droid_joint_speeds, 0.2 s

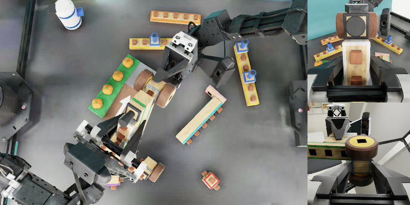R joints -26 32 19 111 105 131, 11 -5 239, -77 48 42, 36 -22 91, 31. L joints -38 16 18 79 87 -126, -69 45 229, 82 -54 -19, -55 -84 1, 31. Camera -167 -22 774, 25 5 -97, 3 -100 -4

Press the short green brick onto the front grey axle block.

[-0.01, 0.00, -0.01, 0.00, 0.00, 0.02, 1.00, 0.00, 0.00, 0.00, 0.00, 0.00, 0.00, 1.00]
